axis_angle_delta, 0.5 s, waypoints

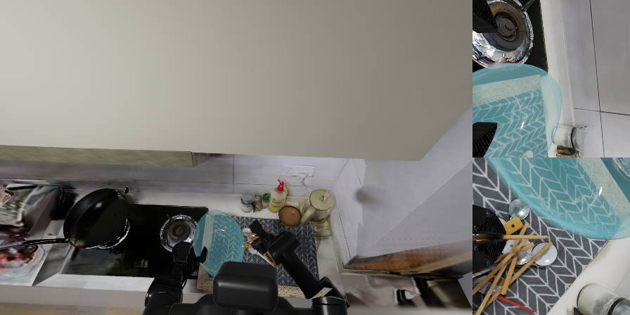R 433 -76 83, 36 29 -89, 69 -72 4, 6. L 376 231 182, 81 -11 -57, -16 -99 -3, 105. Camera -79 31 1390, 65 1 -76, 3 -100 2

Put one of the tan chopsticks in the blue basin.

right position: 0.4 0.0 6.4; rotation: 0.32 -0.95 -0.02 0.8; gripper: 0.0
